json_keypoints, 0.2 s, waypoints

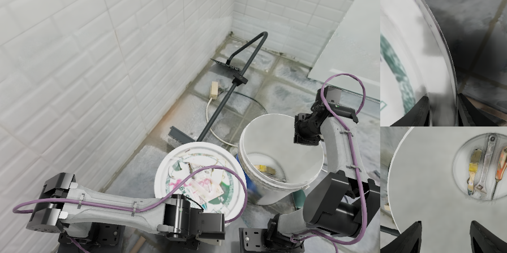R 329 -401 384, 35 -5 -94, -93 11 -35, 44. L 9 -38 331, 10 -18 -98, -98 15 -13, 23. Camera -108 -19 1077, 55 1 -84, 4 -100 2
{"right": {"points": [287.5, -394.6, 496.6, 358.8, -404.5, 395.4, 299.6, -397.6, 373.1]}, "left": {"points": [-3.9, -16.4, 448.8, -12.7, -34.5, 328.5, 29.9, -40.8, 334.2]}}

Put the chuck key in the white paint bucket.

{"right": {"points": [256.4, -415.4, 519.5, 320.2, -422.9, 413.2, 258.7, -417.3, 395.3]}, "left": {"points": [-3.0, -14.5, 472.8, -1.0, -31.7, 353.7, 18.7, -34.5, 356.1]}}
